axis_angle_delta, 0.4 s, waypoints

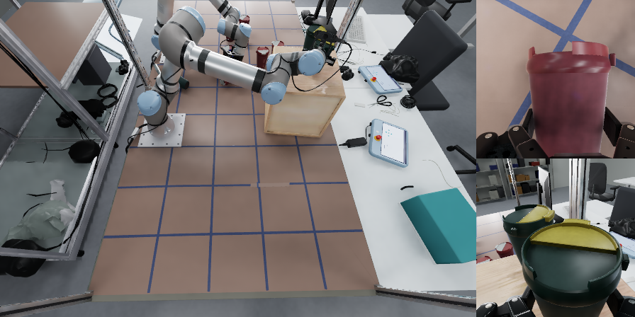R 818 -278 425, 44 79 -43, 87 -49 -1, 79. L 413 52 44, -28 -17 -94, -51 86 0, 76. Camera 422 -1121 993, 2 48 -87, 100 -2 1

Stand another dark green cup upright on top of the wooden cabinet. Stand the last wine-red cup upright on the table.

right position: -0.1 -0.1 -1.2; rotation: 0.17 -0.45 -0.87 1.0; gripper: 3.8
left position: 0.0 0.0 0.0; rotation: -0.15 -0.92 -0.37 0.1; gripper: 8.9
